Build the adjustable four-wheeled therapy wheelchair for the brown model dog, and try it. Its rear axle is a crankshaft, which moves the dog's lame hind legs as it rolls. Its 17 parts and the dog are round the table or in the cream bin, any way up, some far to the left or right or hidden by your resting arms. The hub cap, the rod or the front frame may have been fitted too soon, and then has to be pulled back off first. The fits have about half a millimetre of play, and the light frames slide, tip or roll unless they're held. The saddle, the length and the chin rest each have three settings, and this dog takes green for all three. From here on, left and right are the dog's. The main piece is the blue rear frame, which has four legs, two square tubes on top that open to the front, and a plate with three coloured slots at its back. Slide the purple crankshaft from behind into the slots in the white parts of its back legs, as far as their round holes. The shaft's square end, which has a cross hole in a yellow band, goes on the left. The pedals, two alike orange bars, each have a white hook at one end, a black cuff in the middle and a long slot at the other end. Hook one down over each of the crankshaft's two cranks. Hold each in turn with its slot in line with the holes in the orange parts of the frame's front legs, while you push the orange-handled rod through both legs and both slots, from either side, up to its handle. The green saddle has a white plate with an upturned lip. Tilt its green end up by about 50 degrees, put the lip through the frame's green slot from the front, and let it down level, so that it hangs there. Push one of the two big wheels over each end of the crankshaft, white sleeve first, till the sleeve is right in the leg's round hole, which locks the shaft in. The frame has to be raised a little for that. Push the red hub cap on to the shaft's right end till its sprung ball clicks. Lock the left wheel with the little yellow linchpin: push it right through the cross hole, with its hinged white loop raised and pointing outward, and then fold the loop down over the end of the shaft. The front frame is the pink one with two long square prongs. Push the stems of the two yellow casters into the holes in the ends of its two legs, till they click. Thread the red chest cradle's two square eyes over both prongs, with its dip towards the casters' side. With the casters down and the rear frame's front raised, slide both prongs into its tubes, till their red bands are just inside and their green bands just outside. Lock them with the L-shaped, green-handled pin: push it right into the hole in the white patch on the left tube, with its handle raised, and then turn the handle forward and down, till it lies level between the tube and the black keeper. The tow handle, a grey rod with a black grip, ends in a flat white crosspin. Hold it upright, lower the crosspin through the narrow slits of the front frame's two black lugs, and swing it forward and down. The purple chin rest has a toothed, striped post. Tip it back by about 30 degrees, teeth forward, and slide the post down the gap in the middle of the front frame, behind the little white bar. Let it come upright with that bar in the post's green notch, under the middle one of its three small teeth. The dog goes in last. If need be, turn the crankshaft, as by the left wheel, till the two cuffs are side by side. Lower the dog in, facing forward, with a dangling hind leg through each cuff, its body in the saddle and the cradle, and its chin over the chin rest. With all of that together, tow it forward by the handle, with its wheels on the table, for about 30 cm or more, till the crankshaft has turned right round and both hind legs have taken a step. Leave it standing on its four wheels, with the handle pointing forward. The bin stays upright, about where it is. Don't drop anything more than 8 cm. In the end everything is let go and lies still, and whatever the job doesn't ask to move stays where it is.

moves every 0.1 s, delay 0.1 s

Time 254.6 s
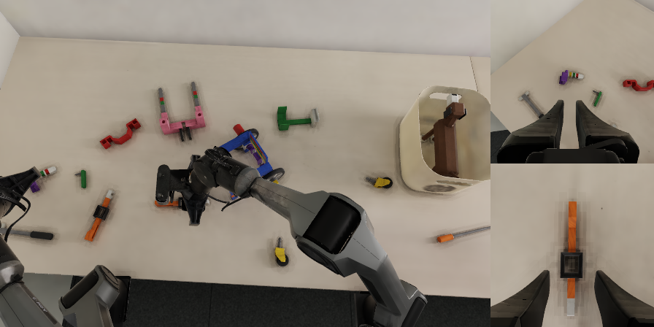C568 R466713312467594497497502600043 L388659302463579549577497563012

hold
R499502501
R497505500
R497505500
R497507500
R497508500
R497508501
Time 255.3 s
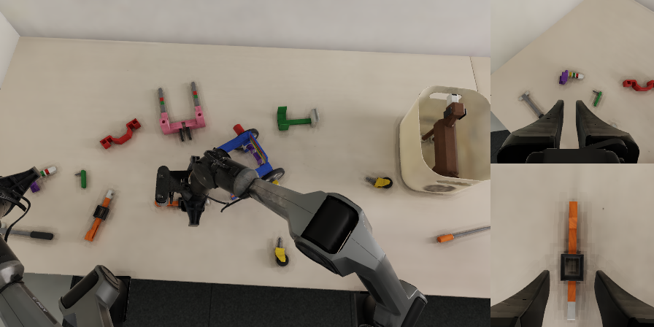C568 R466715312467594497497502600043 L388659302463579549577497563012

R496508501
R496508500
R496507500
R495507501
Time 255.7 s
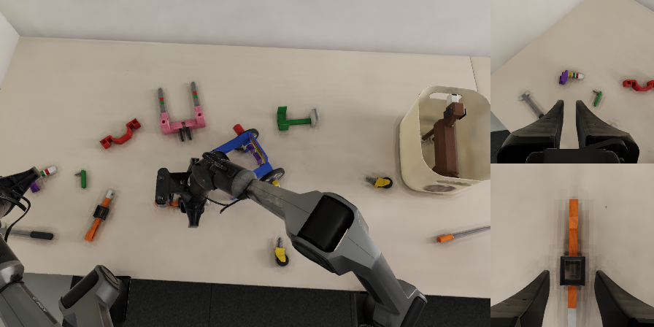C568 R465717312467594497497502600043 L388659302463579549577497563012

R495507501
R495507501501500500500
R494506502
R494506502
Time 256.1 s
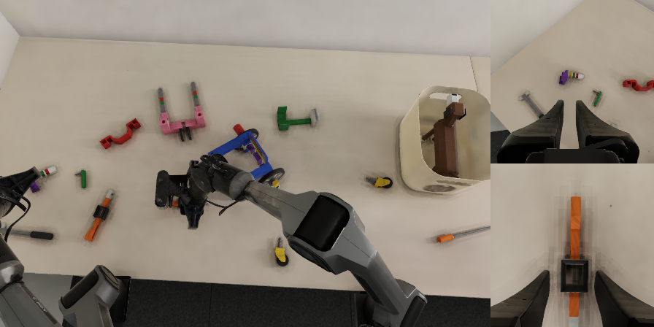C568 R465720311467594497497503600043 L388659302463579549577497563012

R495504503
R495503503
R496502503
R496501502
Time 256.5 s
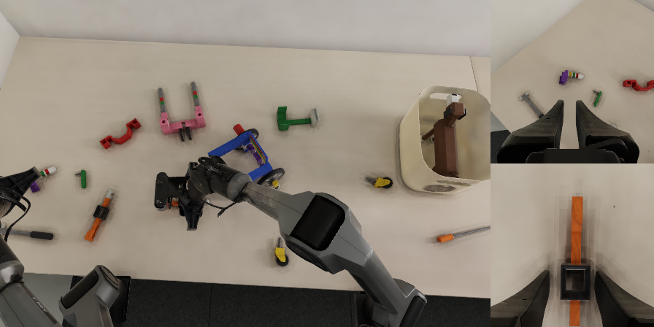C568 R464722311468595497497502600043 L388659302463579549577497563012

R497500502
R497499502
R498499502
R498499503
R498499502
